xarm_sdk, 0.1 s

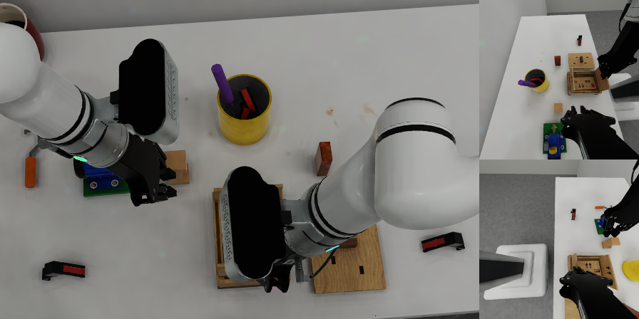R 260 1 95, 1 33 -94, 100 -3 0, 3. L 368 102 110, -1 -35 -94, -100 2 0, 17. Camera 101 35 795, 39 -4 -92, -9 -100 0
right.set_servo_cartesian([259.8, 1.2, 95.4, 179.9, -19.5, 88.5])
right.set_gripper_position(48)
left.set_servo_cartesian([368.1, 102.1, 110.4, 179.7, -20.4, -91.1])
left.set_gripper_position(234)

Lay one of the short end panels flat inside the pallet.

right.set_servo_cartesian([264.8, 1.0, 110.5, 181.1, -21.0, 82.7])
right.set_gripper_position(0)
left.set_servo_cartesian([368.2, 102.2, 110.4, 179.7, -20.4, -91.0])
left.set_gripper_position(246)
